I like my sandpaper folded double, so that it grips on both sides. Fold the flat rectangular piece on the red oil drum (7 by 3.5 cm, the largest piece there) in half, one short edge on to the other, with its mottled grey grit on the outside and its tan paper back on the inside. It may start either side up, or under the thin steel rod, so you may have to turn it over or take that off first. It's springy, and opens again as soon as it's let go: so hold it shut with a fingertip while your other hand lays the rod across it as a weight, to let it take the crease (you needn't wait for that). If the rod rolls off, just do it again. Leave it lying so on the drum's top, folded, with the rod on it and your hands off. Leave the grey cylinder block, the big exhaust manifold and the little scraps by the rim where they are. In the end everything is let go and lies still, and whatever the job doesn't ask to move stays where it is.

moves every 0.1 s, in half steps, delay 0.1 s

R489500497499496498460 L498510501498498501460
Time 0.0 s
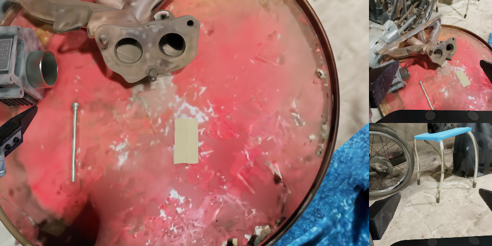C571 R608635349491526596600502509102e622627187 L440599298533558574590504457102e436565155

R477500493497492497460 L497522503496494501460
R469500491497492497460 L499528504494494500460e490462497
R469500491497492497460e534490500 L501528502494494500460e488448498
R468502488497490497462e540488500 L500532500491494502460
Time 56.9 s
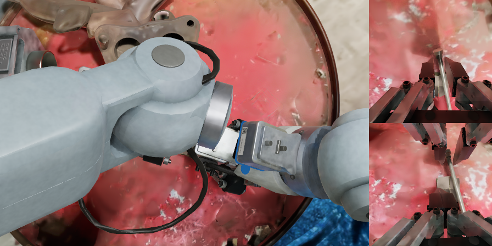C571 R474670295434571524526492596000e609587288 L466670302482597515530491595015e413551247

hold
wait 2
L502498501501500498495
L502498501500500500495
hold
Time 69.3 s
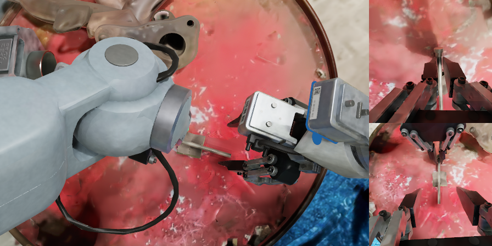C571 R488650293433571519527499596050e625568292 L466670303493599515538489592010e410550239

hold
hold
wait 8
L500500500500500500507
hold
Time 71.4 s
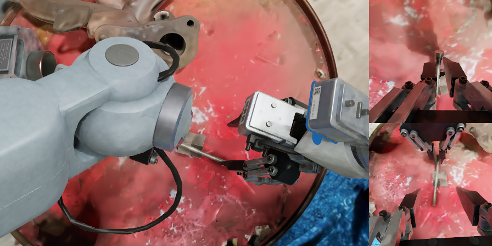C571 R488650293433571519527499596050e625568292 L466669302493599515536489592011e410551239

hold
hold
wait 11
L500500500500500500506
L500500500500500500506
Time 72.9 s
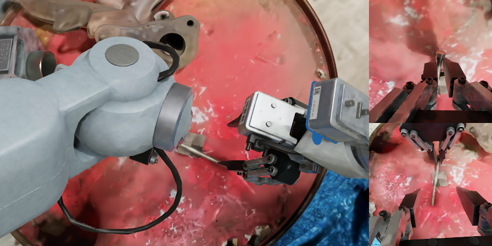C571 R488650293433571519527499596050e625568292 L466669303493599515536489592011e410551239

L500500500500500500505
hold
hold
hold
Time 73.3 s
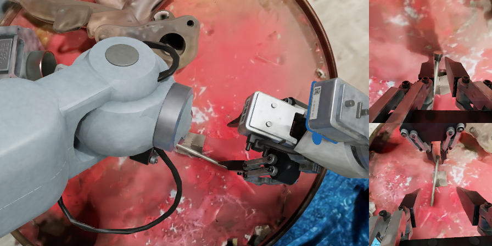C571 R488650293433571519527499596050e625568292 L466669303493599515536489592016e410551239

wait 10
L500500500500500500505
L500500500500500500505
hold
hold
hold
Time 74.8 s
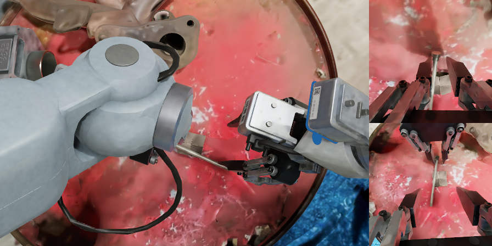C571 R488650293433571519527499596050e625568292 L466669303493599515536489592020e410551239

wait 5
R486518511500500506460
R473536521502500513460
R474552524502500513462
R475548520501500511481
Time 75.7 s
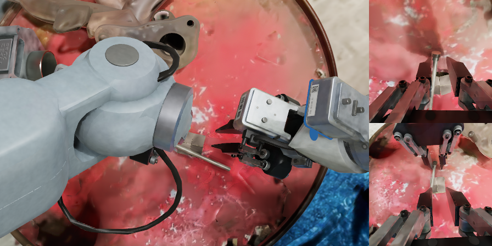C571 R485653296428566520526500597013e624572292 L466669303493599515536489592020e410551239

R483534516502502507495e497550482
R486528511e499550481
R488528505499502504500
R489524509
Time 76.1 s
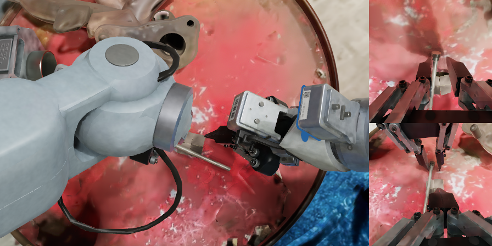C571 R481659299425562521527500596000e623580289 L466669303493599515536489592020e410551239

R489518503499500502500
R491514502
R492516500e500528487
R492516500e498532485
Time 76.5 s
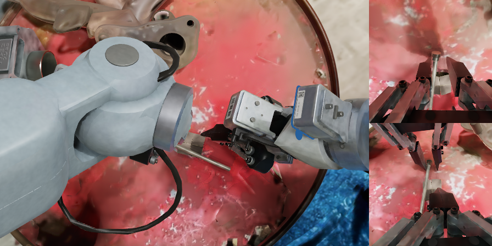C571 R480663300424561521527500596000e621582288 L466669303493599515536489592020e410551239

R493516502
R494516505
R494510500
R495504496
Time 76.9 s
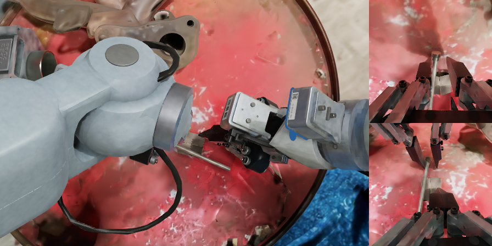C571 R479665301424561521527500596000e621586286 L466669303493599515536489592020e410551239

hold
Re502510494
Re504508495
hold
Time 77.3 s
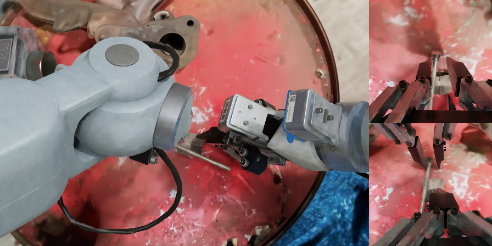C571 R478665300424561521527500596000e620587286 L466669303493599515536489592020e410551239

R503500503
R503500503
R501506502
R498510501
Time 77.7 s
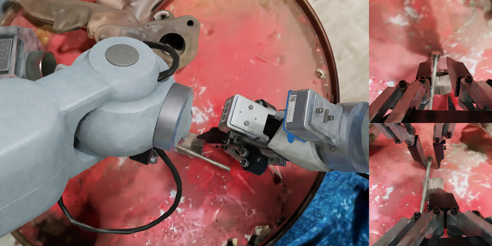C571 R478666300424561521527500596000e620588286 L466669303493599515536489592020e410551239

R498512499
R497510495e503520489
R497508495e505522485
R499508496
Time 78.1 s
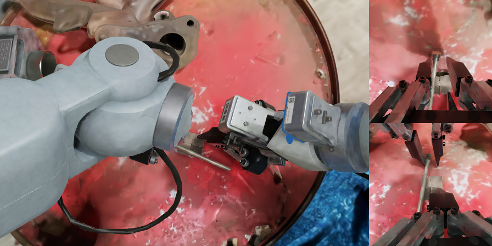C571 R478668300424561521527500596000e620589285 L466669303493599515536489592020e410551239

R500508500
R500508500
R501506498
R499506496e504518487
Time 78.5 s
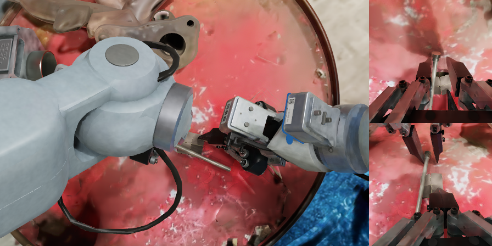C571 R478669301424561522527500596000e621591283 L466669303493599515536489592020e410551239

R499506496e504518487
R501504496
R500500500
hold
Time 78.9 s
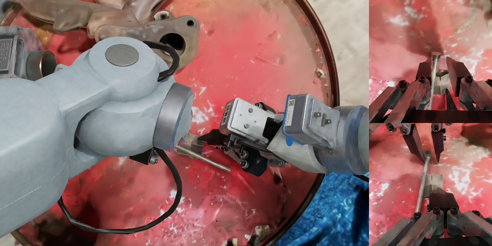C571 R478669300424561521527500596000e621593282 L466669303493599515536489592020e410551239

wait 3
L500500500500500500496
L501498498
L499498498500500500493
L499498498500500500495
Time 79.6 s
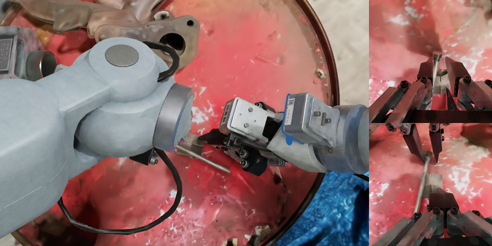C571 R478669301424561521527500596000e621593282 L466669302493599515536489592017e410551239

L500500500500500500493
L500500500500500500495
hold
hold
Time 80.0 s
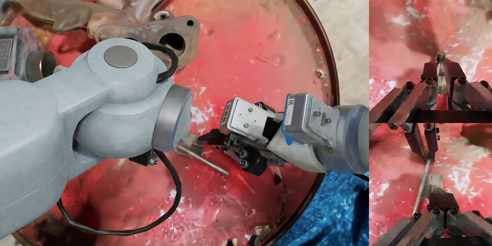C571 R478669300424561521527500596000e621593282 L465669302493599515536489593010e410551238

hold
hold
L500500500500500500490
L500500500500500500490
L500500500500500500491
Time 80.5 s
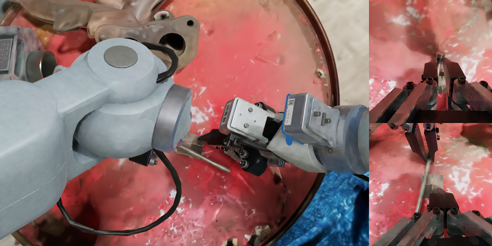C571 R478669300424561521527500596000e621593282 L465669302493599515536489593009e410551238

L500500500500500500492
L500500500500500500492
hold
hold
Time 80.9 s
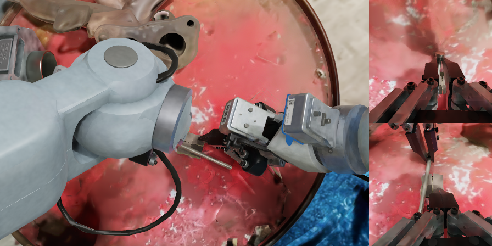C571 R478669300424561521527500596000e621593282 L465669302493599515536489593008e410551238

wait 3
L500494500
R500502500 L500490500
L503490505500508500493
L506492508502516501494
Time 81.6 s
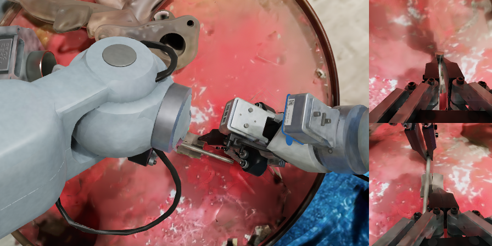C571 R478669300424561521527500596000e621593282 L465668302493599515537489592007e410551238

Re503512490 L505494510502518501494
Re503516489 L505496504500514500494e502484509
L503498505500514500494e503482511
L506498508500516500494
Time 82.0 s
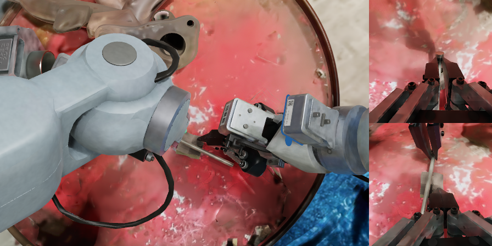C571 R478669300424561521527500596000e621595281 L467667303494599516548489587007e410549238

L506498508501516502494
L506498508501516502494
L507500504500516500494
Re503514489 L507502506500516500494
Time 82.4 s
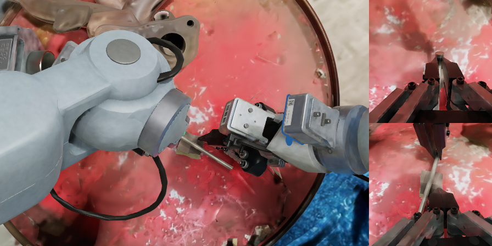C571 R478669300424561521527500596000e622595281 L468667305496598517558488581007e410548240

Re503514489 L504502507500516500494
L506500508500514500494
L504502507502512501494
L505504506502512501494
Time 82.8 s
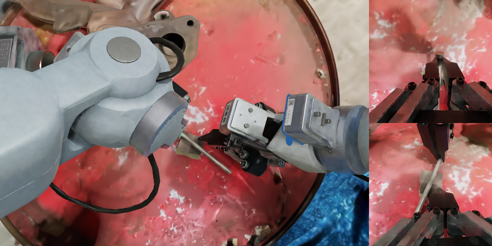C571 R478669300424561521527500596000e622596280 L469667306497598518566488574007e410548240

L504504501500508500494e503492511
Le503492509
hold
hold
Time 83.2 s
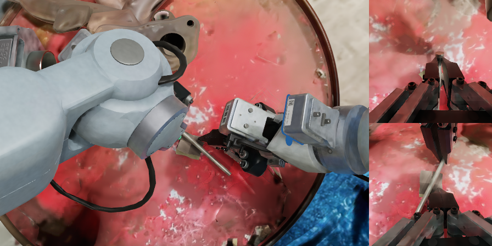C571 R478669300424561521527500596000e622596279 L470667306498598518569488571007e410547241

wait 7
L500500500500504500494
L501500498500510500494
L498502499499510502494
L499504498499508502494
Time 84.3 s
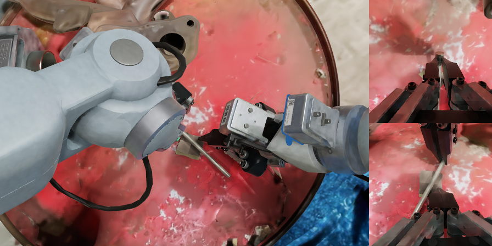C571 R478669300424561521527500596000e622597279 L470668306499598518572488568007e410547241

L498504499
L501504498
L500504500
L498504499
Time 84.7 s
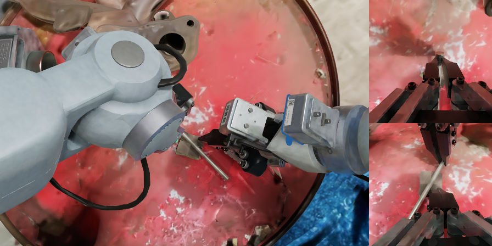C571 R478669300424561521527500596000e622597279 L470668306499598518574489566007e410547242

L498504499
hold
hold
hold
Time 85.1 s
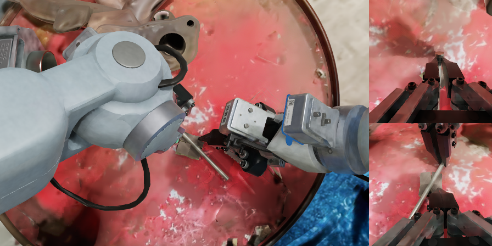C571 R478669300424561521527500596000e622596279 L470669306499598518574489566007e411547242

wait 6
R500496500
R500492500
R502484501
R503476503
R512460502
R520450496
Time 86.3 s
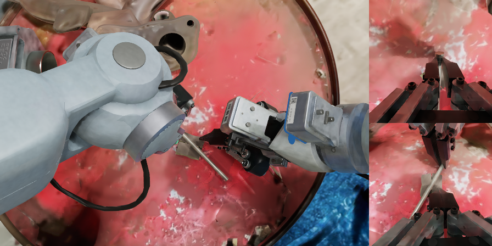C571 R479667300424562521527500596000e624595280 L470669306499598518574489566007e411547242

R527442485499500496540
R532436476498500491540
R533426472499498489540
R536426469497498489532
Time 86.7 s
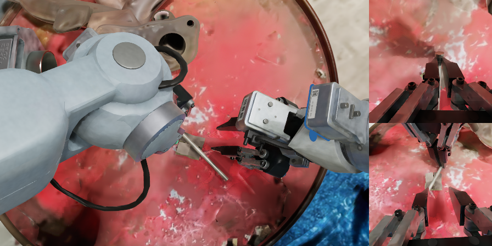C571 R486657296428566520528500596035e629591281 L470669306499598518574489566007e411547242

R518450482500498494520e513454521
R501476496502498501510e501466519
R499496502
hold
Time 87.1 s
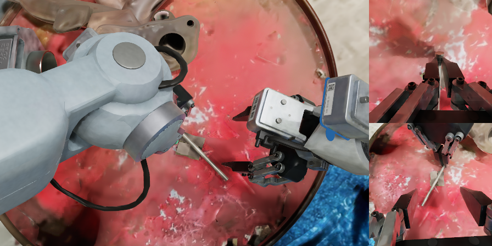C571 R490650294431569519527500596060e632585283 L470669306499598518574489566007e411547242

hold
R498496501
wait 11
L500500500500500500508
hold
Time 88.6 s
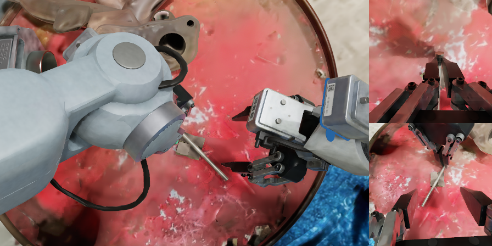C571 R490649294430569519527500596060e632584283 L470669306499598518574489566007e411547242

hold
hold
hold
L500500500500500500514
hold
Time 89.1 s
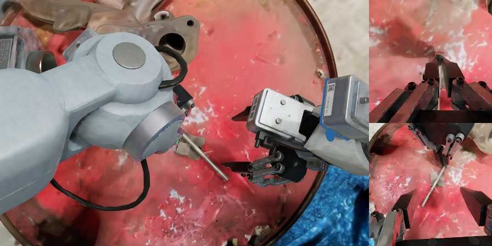C571 R490649294430569519527500596060e632584283 L470669306499598518574489566009e411547242

L500500500500500500496
L500500500500500500491
L500500500500500500494
hold
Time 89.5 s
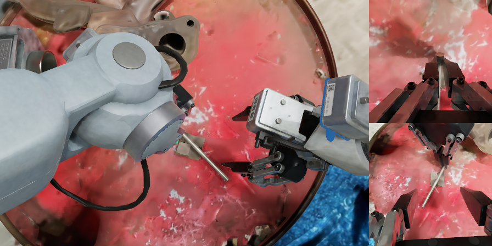C571 R490649294430569519527500596060e632584283 L470669306499598518574489566008e411547242

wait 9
L500500500500500500508
L500500500500500500508
L500500500500500500505
hold
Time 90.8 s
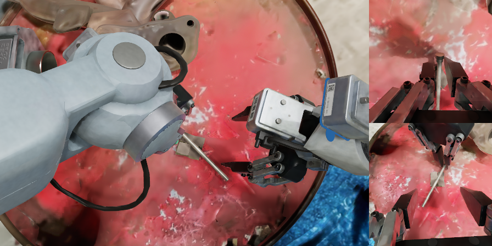C571 R490649294430569519527500596060e632584283 L470669306499598518574489566014e411547242

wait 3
L500500500500500500505
L500500500500500500505
hold
hold
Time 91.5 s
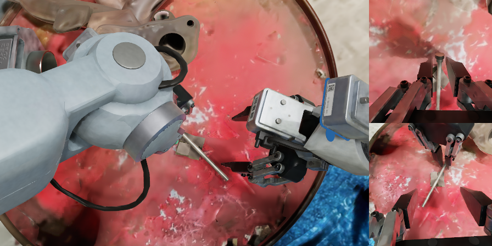C571 R490649294430569519527500596060e632584283 L470669306499598518574489566018e410547242

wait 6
L501492498
L501482496
L502468494500500500505
L502458494501500498505
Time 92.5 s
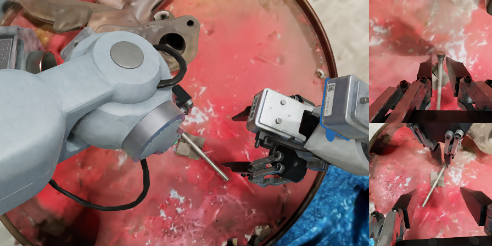C571 R490649294430569519527500596060e632584283 L470666305498598518574490566020e410547239

L493448494501500498520
L483442493500500500518
L471440491502500499532
L464438487502500499523
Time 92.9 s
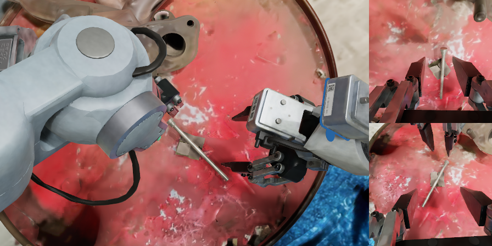C571 R490649294430569519527500596060e632584283 L467657303498599517574490566041e408546231

L455440482502500501515
L457438485
L476462491
L496484501
